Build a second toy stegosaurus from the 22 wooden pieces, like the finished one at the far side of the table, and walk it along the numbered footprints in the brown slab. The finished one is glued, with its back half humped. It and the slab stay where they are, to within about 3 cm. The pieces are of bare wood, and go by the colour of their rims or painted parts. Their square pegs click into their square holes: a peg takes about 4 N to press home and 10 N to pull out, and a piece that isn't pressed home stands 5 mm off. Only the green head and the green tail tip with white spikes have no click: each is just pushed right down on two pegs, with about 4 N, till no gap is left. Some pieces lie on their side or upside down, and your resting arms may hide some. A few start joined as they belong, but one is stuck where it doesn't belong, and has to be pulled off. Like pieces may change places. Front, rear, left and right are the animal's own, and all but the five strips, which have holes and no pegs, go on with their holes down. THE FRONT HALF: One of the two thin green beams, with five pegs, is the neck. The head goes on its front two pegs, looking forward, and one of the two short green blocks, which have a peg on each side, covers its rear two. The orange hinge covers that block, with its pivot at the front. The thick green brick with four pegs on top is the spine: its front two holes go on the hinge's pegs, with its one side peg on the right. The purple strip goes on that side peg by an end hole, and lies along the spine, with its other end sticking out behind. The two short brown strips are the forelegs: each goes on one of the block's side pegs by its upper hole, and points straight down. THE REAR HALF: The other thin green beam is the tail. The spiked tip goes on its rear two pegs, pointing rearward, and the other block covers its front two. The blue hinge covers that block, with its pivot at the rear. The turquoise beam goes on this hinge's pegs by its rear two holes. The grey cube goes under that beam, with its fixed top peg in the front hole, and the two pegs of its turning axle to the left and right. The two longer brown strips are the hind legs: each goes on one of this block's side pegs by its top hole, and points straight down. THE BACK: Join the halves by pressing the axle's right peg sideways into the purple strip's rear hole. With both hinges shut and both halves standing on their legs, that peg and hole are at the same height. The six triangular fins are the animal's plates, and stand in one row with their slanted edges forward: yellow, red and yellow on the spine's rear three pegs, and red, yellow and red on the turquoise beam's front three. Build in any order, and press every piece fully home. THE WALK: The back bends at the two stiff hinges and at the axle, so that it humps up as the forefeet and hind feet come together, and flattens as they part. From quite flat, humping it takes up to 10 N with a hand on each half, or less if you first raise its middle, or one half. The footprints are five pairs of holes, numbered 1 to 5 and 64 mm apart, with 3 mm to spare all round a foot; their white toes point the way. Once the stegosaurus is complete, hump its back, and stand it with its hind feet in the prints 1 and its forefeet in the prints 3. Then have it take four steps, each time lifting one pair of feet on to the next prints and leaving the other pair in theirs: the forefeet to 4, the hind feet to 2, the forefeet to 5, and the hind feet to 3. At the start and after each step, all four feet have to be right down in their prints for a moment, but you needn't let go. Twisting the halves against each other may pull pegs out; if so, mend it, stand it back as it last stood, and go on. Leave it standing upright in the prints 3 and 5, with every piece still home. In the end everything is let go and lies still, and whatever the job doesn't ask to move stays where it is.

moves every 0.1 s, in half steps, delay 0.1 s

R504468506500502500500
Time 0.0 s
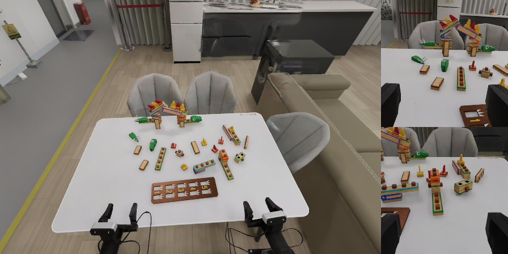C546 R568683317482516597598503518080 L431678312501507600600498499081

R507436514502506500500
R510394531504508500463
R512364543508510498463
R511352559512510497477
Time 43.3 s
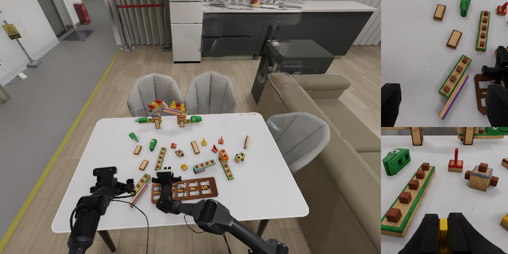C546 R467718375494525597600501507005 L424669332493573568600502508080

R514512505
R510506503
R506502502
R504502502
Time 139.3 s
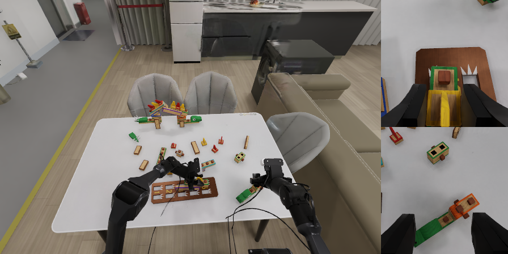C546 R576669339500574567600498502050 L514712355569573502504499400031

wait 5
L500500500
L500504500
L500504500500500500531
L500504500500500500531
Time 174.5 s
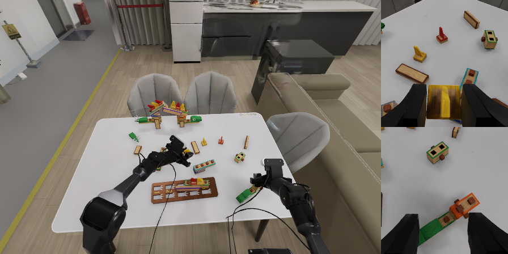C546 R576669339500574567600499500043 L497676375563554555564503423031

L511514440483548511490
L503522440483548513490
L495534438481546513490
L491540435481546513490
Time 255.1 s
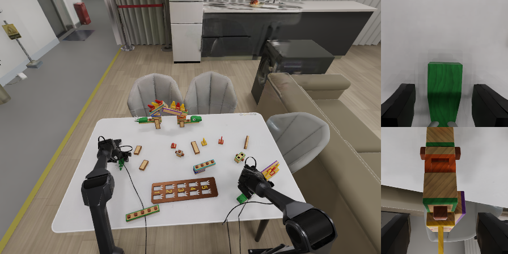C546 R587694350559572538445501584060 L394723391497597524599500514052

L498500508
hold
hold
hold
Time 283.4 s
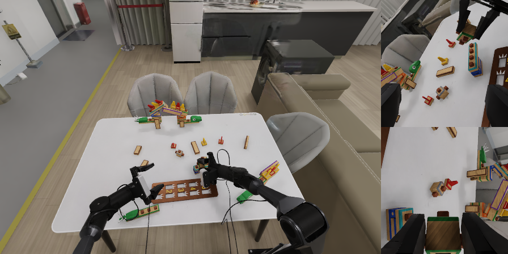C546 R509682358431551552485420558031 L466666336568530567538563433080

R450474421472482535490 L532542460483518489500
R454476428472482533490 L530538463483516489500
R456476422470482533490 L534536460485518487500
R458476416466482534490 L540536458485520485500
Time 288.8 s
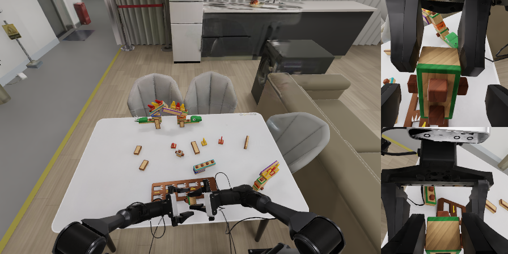C546 R498680317407537504484453587031 L499690321589531532516545412080

L504484506506502498500
L504488504
L502492500
L500494500
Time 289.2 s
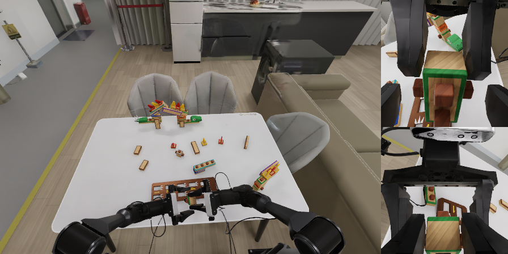C546 R498680317407537504484453587031 L500689322589530533516546413080

L500494498
L500494500
L500496500
hold
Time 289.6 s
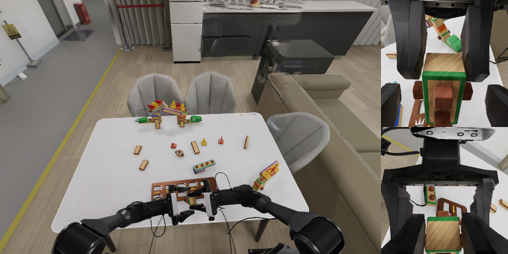C546 R498680317407537504484453587031 L500688321590530532515547413080

hold
hold
L500500500500500500460
L500500500500500500460
L500500500500500500460
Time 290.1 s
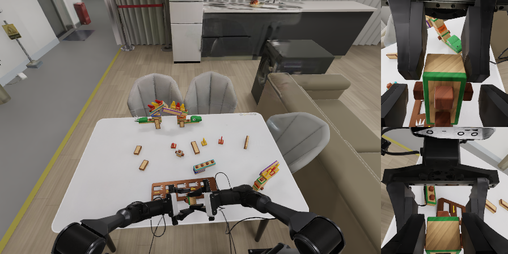C546 R498680317407537504484453587031 L500688322590530532515547413054

L500502500500500500460
R500500500500500500522 L500502500500500500460
R500500500500500500522 L500502500500500500460
R508498500500500500518
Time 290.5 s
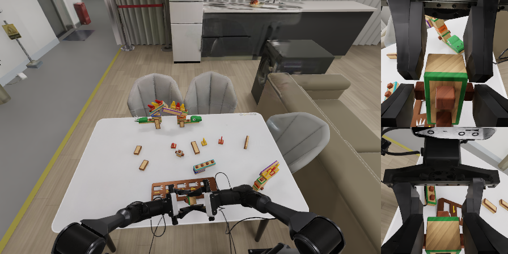C546 R498680317407537503484453587049 L500688322590530532515547413054

R514496501
R524492499
R530490496
R532492494
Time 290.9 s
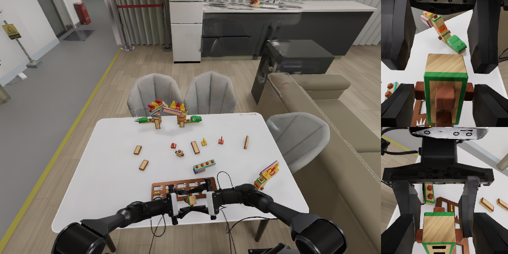C546 R501678318407537504485452586051 L500688322590530532515548414054

R530496492
R526502491
R518506493
R516506495
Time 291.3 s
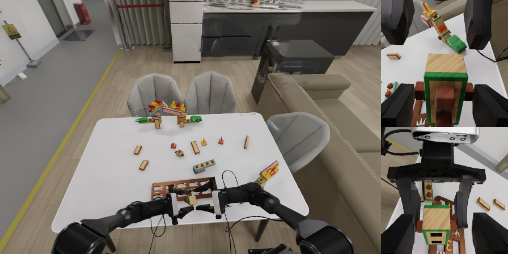C546 R505676317407536504484451586051 L500688322590530532515548413054

R516506495
R518506495496502498500
R518506495496502498500
R514508495494502498500
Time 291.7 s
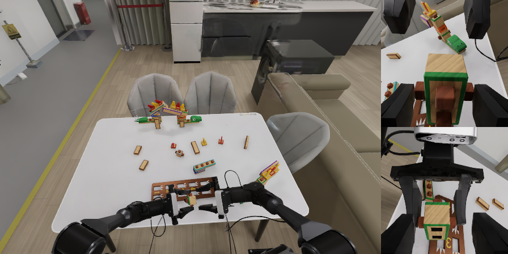C546 R508675317407536504484450585051 L500688322590530532515548413054

R508510496494502498500
R504512496494502498500
R504512498494504498500
R502512500496504498500
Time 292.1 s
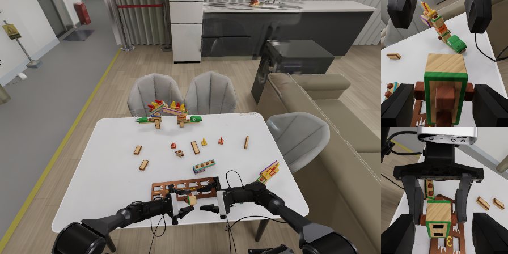C546 R508674317407536503484451585051 L500688322590530532515548413054

R502512500496504498500
R502512500
R502508502
R500504504
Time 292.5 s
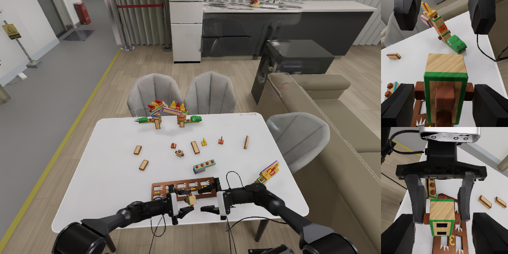C546 R509676316407537503484452586051 L500688322590530532515548413054

hold
hold
hold
hold
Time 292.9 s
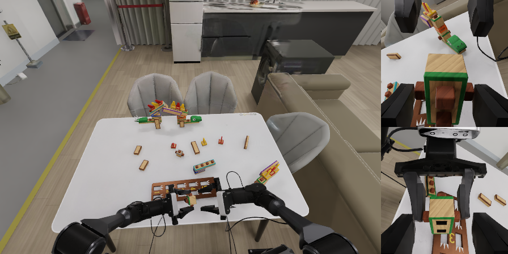C546 R509676317407538504485452586051 L500688322590530532515548413054

hold
R509488518504510502500 L483504515502492508490
R520478541508520502500 L464510530503486514490
R529468566512530503500 L453518554507476524490
R532464580514538505500 L451524568506472530490
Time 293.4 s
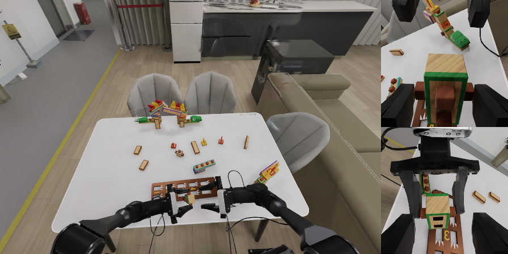C546 R511674321408537512492450586051 L496690325586534537518549415054

R523470563512530503500 L465518556507478524490
R525466567514532505500 L463512560509476526490
R530462574516534505500 L461514566509474528490
R527466561514528503500 L465510556507478524490
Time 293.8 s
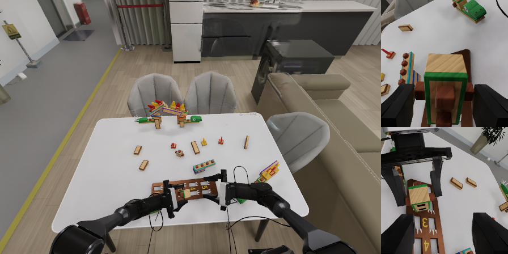C546 R515671331411534530508446584051 L490694333575545548521554418054

R531462566514532503500 L459508558507476526490
R537458570516536503500 L455510562504474530490
R533462558514530503500 L461508552505478526490
R541460560514532501500 L457508550503476526490
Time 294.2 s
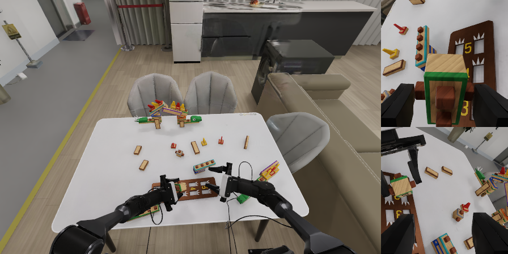C546 R519667340417531547524443579051 L484696342562553558524558422054

R547456564514534501500 L449510550500474530490
R539462552514528501500 L458506540501480526490
R547460554514532501500 L452506538497478528490
R555456557512536503500 L446506537496476532490
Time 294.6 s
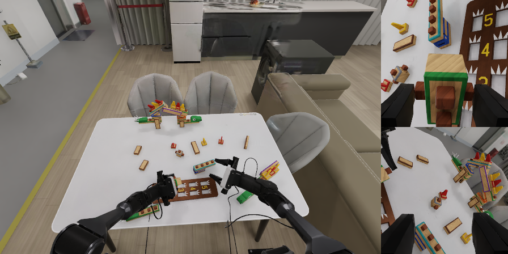C546 R525663348426528561537441572051 L477698348548560564525561425054

R546460544512528501500 L454504530497480528490
R554458545510532501500 L449504523492478530490
R562454545510536501500 L443504521488476531490
R550460537510528501500 L453500518491482528490
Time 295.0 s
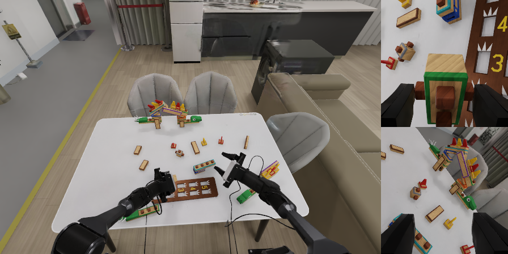C546 R533660355438526574551442563051 L470700352532568566527561425054

R558460535508530500500 L447502509487480529490
R566458535508534500500 L442504501482480533490
R580454536506542500500 L436504489476478537490
R586456532504544502500 L433506479470478537490
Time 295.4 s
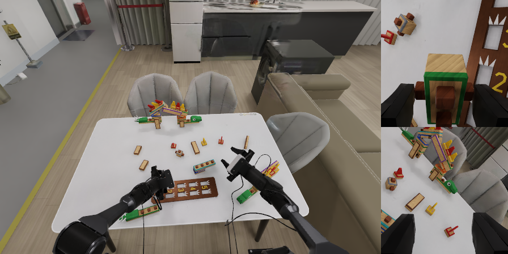C546 R543657360454525585565444551051 L463701353515577562528557423054

R589460525502544502500 L438504465466480534490
R589464519500542502500 L442504455462482534490
R586468510496540504500 L449502441458486532490
R582470504494538504500 L451502431456488532490
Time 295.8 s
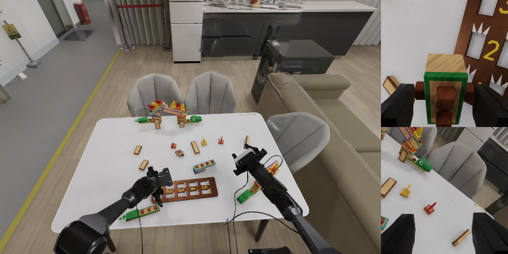C546 R558656363477529593579451535051 L456702347499588548531546416054

R576476496492536506500 L456502420452490530490
R575478490492536508500 L458502412448492529490
R569484481488534507500 L461500408449494527490
R565488477486530509500 L463500406447496525490
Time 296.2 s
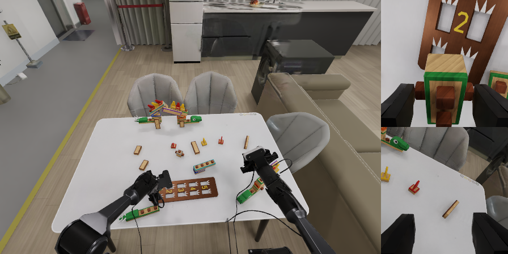C546 R570658361496539592590462520051 L454703336490596526532528409054

R556492471484526509500 L464504414451498524490
R548496468482524509500 L466504422455500524490
R538498464482520509500 L467508434461500524490
R534498460482518509500 L467510442465500524490
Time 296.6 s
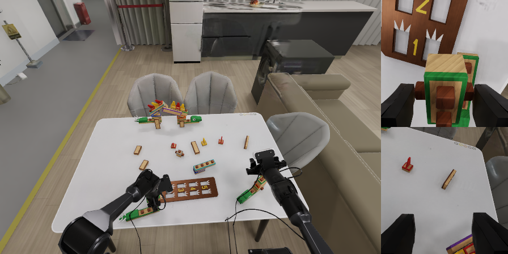C546 R576663354505554584597477509051 L453705328487599507533511406054

R522498457481514511500 L464512450469500524490
R516498459481512511500 L466512458471500525490
R515490477490506501500 L466504464477502523490
R511490481492504500500 L466504466479502521490
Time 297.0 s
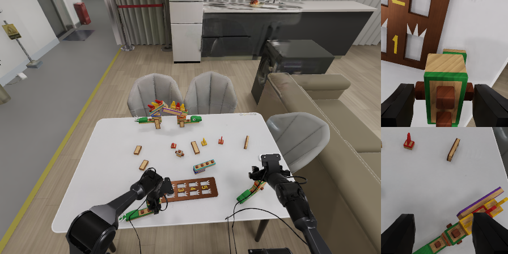C546 R577667346503568574600493503051 L453709325484599499533505406054

R511488483494502498500 L466506468483502521490
R513486487498502496500 L466504468483502521490
R512486491498500496500 L467504470485502519490
R514488495500500494500 L465504470485502519490
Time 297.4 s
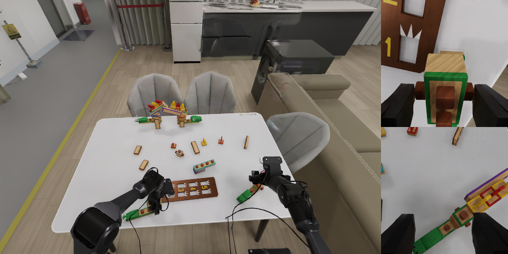C546 R575668341500573569600499501051 L454711325483598497533503406054

R512490495500500492500 L465504470487502519490
R516486501503498490500 L464502468487502519490
R516490501503498490500 L464498468487502519490
R516496503503498490500 L464494468487502519490
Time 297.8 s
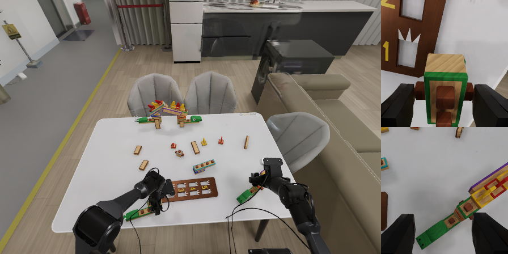C546 R574669339497575567600503501051 L454713325483599497533503406054

R516498501503500490500 L464492468485502519490
R518500501503500488500 L462494468485502519490
R520498503503500486500 L464492468485500517490
R520494507503500486500 L469494470487500515490
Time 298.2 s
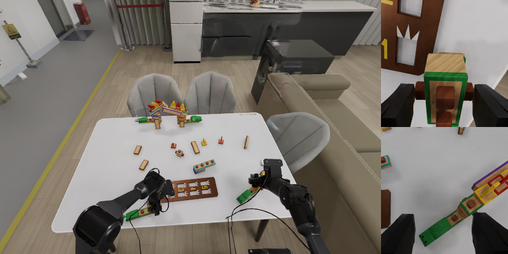C546 R574670338496575566600505500051 L452713324480598496532503405054

R520492507503498486500 L479494477489498511490
R520492507505498486500 L487494483492500508490
R520490509505498484500 L493496490496500504490
R520490509505498486500 L496498496
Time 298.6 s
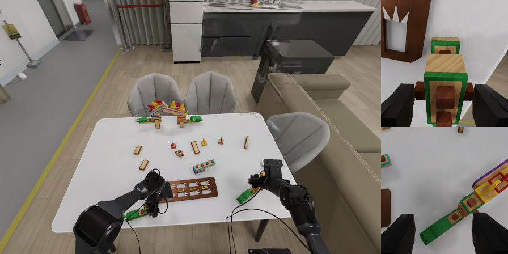C546 R574670338497575566600504500051 L450712321475597492532500405054

R516492509504498490500
R510492508504500494500
R504492506
R502494504
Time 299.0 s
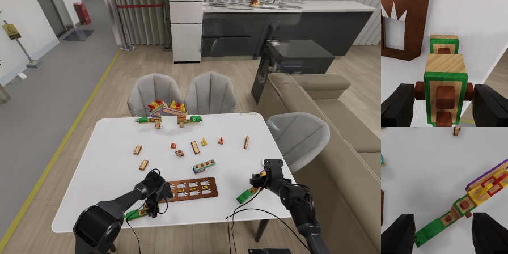C546 R576669339500574567600499501051 L450712321475596492532500405054

hold
hold
hold
hold
